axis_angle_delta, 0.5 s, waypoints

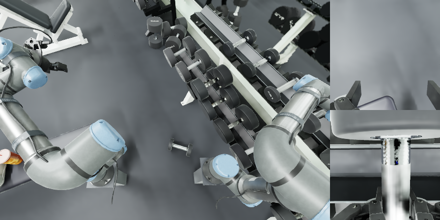R 230 -850 832, 13 -26 -96, -90 -43 0, 33. L 469 518 920, 46 -1 -89, 3 -100 2, 87. Camera -123 -35 1574, 47 -1 -88, -2 -100 0

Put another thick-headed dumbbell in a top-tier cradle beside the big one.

right position: 0.2 -0.8 0.0; rotation: -0.84 -0.54 0.03 2.1; gripper: 0.0
left position: 0.0 0.0 0.0; gripper: 8.8
